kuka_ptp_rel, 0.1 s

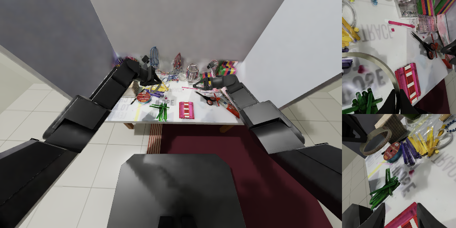R joints -37 22 26 -55 -85 44 66, 638 -117 135, 15 92 -35, 70 -35 -62, 33. L joints 40 -25 -36 85 80 20 -64, 640 88 162, 29 -70 -66, -23 -72 66, 5. Torso joints 280. Base. Camera 219 26 528, 51 0 -86, 0 -100 0

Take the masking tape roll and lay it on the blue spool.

R: PTP_REL {A1 -1.10, A2 0.00, A3 0.99, A4 1.17, A5 2.92, A6 2.63, A7 0.00}
R: GRIP(33.7)
L: PTP_REL {A1 0.65, A2 -1.20, A3 -1.73, A4 0.63, A5 -2.11, A6 0.46, A7 -0.75}
L: GRIP(0.3)
